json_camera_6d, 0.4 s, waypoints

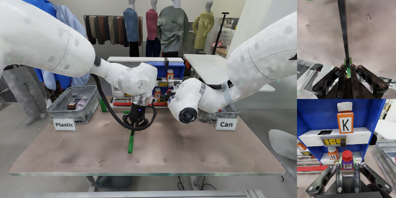R 129 -21 801, -4 -24 97, 100 0 4, 39. L -82 170 654, -26 91 31, 96 21 18, 13. Camera 561, 2 -83 -55
{"right": {"position": [0.129, -0.021, 0.801], "rotation": [0.013, -0.971, -0.239, 0.999, 0.003, 0.039], "gripper": 0.039}, "left": {"position": [-0.082, 0.170, 0.654], "rotation": [-0.100, -0.346, 0.933, 0.959, 0.215, 0.183], "gripper": 0.013}}

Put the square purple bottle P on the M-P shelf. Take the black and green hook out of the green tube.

{"right": {"position": [0.130, -0.021, 0.801], "rotation": [0.014, -0.971, -0.239, 0.999, 0.004, 0.040], "gripper": 0.000}, "left": {"position": [-0.081, 0.188, 0.666], "rotation": [-0.103, -0.330, 0.938, 0.959, 0.218, 0.182], "gripper": 0.000}}
